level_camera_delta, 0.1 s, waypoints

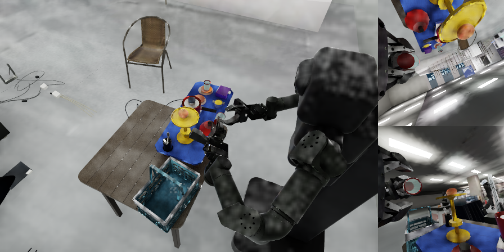R 187 852 811, -92 -17 -35, -9 97 -23, 70. L 135 830 749, 12 13 99, 42 -90 7, 38. Camera 1192, 0 75 66, 100 0 0

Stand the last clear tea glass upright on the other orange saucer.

R480496494500500500501 L501500499500500500462
